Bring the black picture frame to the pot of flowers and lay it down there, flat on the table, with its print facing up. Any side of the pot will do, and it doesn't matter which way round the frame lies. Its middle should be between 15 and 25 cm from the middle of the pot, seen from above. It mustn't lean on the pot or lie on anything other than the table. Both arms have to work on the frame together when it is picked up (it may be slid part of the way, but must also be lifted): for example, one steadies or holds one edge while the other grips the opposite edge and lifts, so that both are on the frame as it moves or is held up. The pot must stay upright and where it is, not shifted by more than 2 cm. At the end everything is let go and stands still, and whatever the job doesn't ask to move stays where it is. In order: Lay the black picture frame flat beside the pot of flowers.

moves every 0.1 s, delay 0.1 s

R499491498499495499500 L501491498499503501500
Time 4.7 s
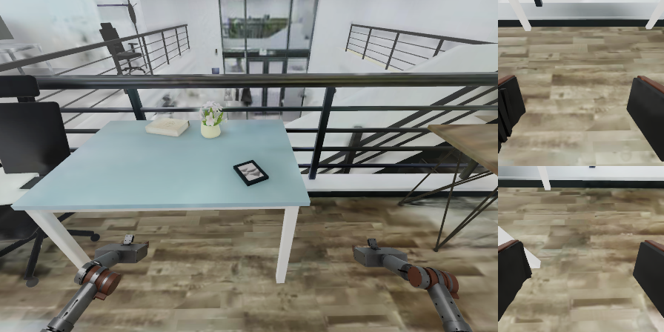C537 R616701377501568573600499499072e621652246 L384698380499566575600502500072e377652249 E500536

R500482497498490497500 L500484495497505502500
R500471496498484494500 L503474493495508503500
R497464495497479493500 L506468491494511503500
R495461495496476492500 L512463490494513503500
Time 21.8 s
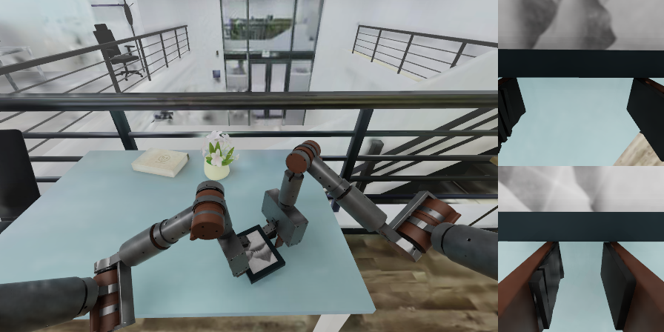C537 R519648349488599493453500588027e590609322 L489648333512599506547500412072e420622313 E500536

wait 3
B505504501
B509506502
B513509503
B517512505
B517512505
B517512505
B517512504
B517512505
B517512505
B517512505
B517512505
B517512504
B517512505
B517512505
B517512505
B517512505
B517512505
B517512505
B517512505
B517512504
B517512505
B517512504
B517512505
B517512505
B517512505
B517512505
B517512505
B517512505
B517512504
B517512505
B517512504
B517512505
B517512504
R500500500 L500500500 B483489500
B483489500
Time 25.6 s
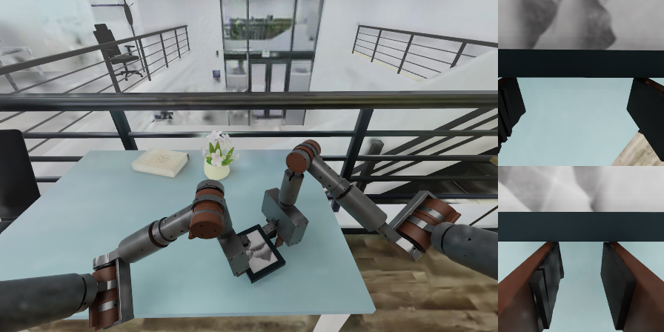C537 R519648349488599493453500588027e590609321 L489647333512599507547500411072e419621314 E500536

B483489500
B484489500
B485490500
B489492500
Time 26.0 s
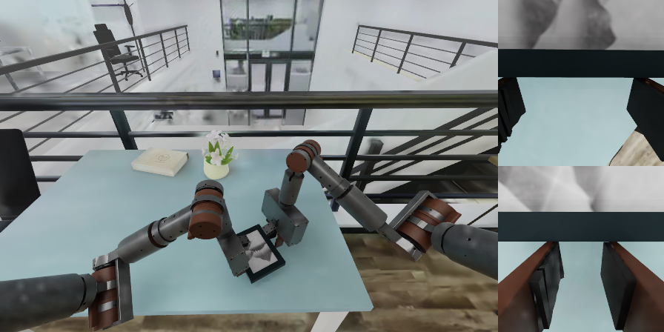C537 R519648349488599493453500588027e590609322 L489648333513599507546500411072e419621314 E500536

B495496500
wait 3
B503502501
B507504502
B511507503
B514509504
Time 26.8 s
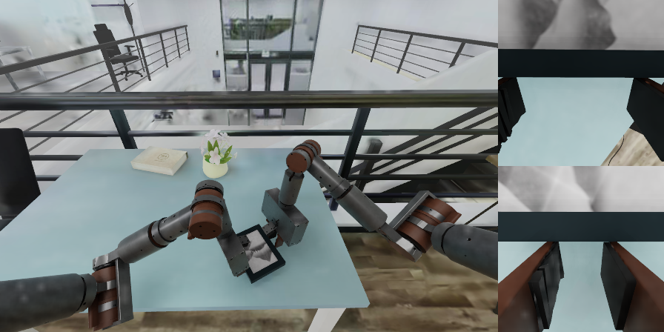C537 R519648349488599493453500588027e590609322 L489648333513599507546500411072e419621314 E500536

B516511504
B516511504
B516511504
B516511504
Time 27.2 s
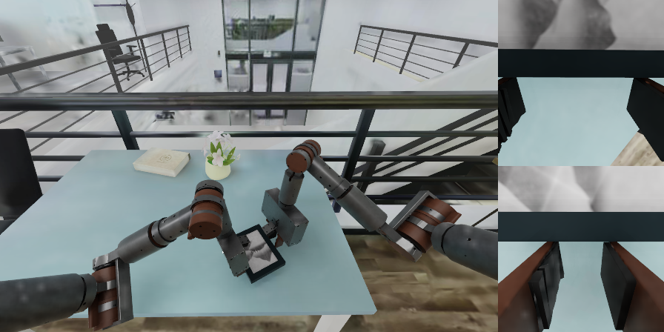C537 R519648349488599493453500589027e590609322 L489648333513599507546500411072e419621314 E500536

B516511504
B516511504
B516511504
B517511504
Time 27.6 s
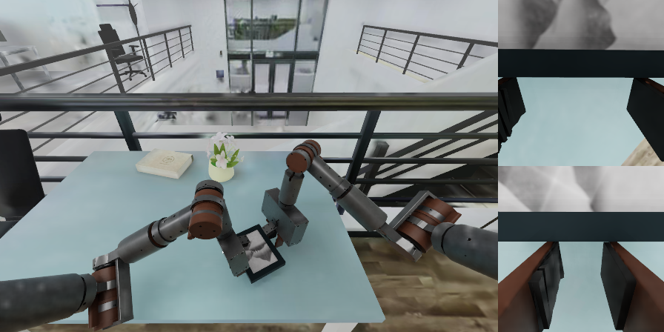C537 R519648349488599493453500588027e590609322 L489648333513599507546500411072e419621314 E500536

B517511505
B517511505
B516512504
B516512504
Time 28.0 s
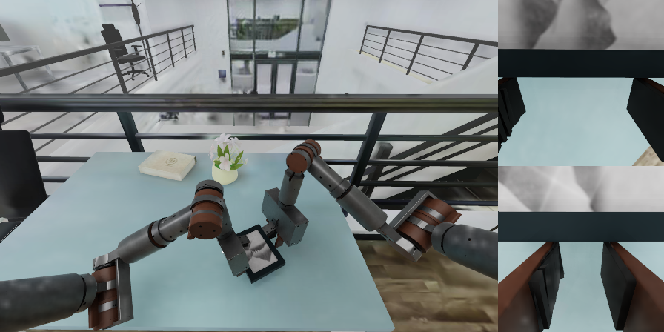C537 R519648349488599493453500589027e590609322 L489648333513599507546500411072e419621314 E500536

B516511504
B516511504
B516511504
B516511504
